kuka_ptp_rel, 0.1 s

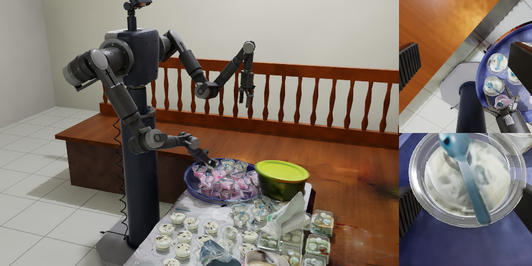R joints -61 94 14 -65 32 34 -7, 337 177 35, 22 66 -72, 95 -32 0, 71. L joints -130 -106 89 -103 23 145 -32, 458 407 337, -5 1 -100, 64 -76 -4, 75. Camera 936 -1681 945, -32 88 -34, 94 34 0

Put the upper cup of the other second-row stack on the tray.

R: PTP_REL {A1 -0.10, A2 -1.13, A3 0.03, A4 -2.17, A5 -0.57, A6 0.93, A7 0.87}
R: GRIP(74.5)
